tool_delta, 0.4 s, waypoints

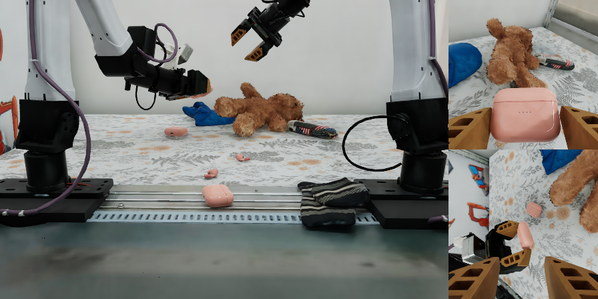R 43 27 1014, -68 64 36, 69 72 2, 39. L -66 130 1010, 75 31 59, 66 -23 -72, 60. Camera 263, 0 27 96, 100 0 0

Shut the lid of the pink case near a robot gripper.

R500500500500500500499 L469453472523480500490
